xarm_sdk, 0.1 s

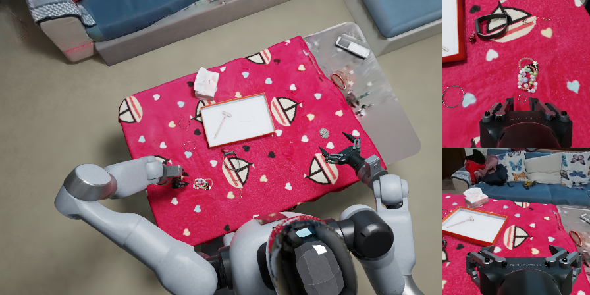R 306 -344 238, 79 20 -58, 27 -96 3, 102. L 324 218 38, -7 -37 -93, -98 19 0, 29. Camera 100 126 1479, 22 -5 -97, -25 -97 0
right.set_servo_cartesian([305.8, -344.3, 237.7, 176.7, -54.6, 18.3])
right.set_gripper_position(850)
left.set_servo_cartesian([324.2, 218.0, 37.7, -179.9, -22.1, -101.2])
left.set_gripper_position(246)

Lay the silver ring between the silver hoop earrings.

left.set_servo_cartesian([321.0, 219.8, 32.3, -180.0, -22.1, -101.2])
left.set_gripper_position(254)
